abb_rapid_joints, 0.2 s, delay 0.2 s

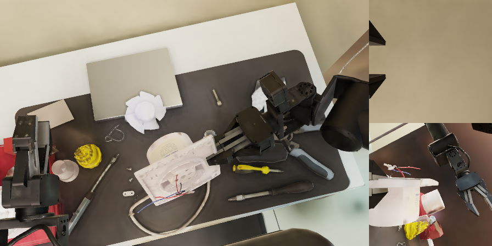R joints -27 -57 68 -100 -54 -7 62, 250 -68 108, -30 95 -10, 90 24 -37, 10. L joints 51 8 3 -149 96 3 -2, 325 210 262, 99 -15 8, -8 2 100, 40. Camera 153 7 789, 24 -5 -97, -20 -98 0
T_ROB_R: MoveAbsJ [-26.9,-57.3,67.6,-100.0,-54.2,-7.0,61.6], vmax, fine, tool0;
T_ROB_R: g_MoveTo 10.2;
T_ROB_L: MoveAbsJ [51.4,8.1,3.2,-148.8,96.4,3.0,-1.7], vmax, fine, tool0;
T_ROB_L: g_MoveTo 40.0;

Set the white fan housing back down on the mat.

T_ROB_R: MoveAbsJ [-26.1,-55.6,68.1,-97.0,-53.2,-8.6,62.3], vmax, fine, tool0;
T_ROB_R: g_MoveTo 0.0;
T_ROB_L: g_MoveTo 39.6;
